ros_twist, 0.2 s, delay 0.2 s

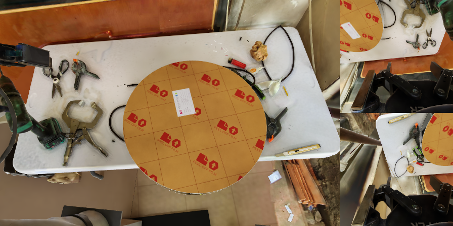R 346 -360 404, 48 -2 -88, -2 100 -3, 88. L 352 357 405, 48 0 -88, -1 100 -1, 88. Camera 93 21 763, 41 8 -91, 9 -100 -5

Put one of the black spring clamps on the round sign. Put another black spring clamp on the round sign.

right_twist: {linear: {x: 0.028, y: 0.011, z: -0.101}, angular: {x: 0.08, y: 0.12, z: -0.22}}
right_gripper: {position: 0.088}
left_twist: {linear: {x: 0.077, y: 0.036, z: -0.108}, angular: {x: -0.06, y: 0.15, z: 0.20}}
left_gripper: {position: 0.088}
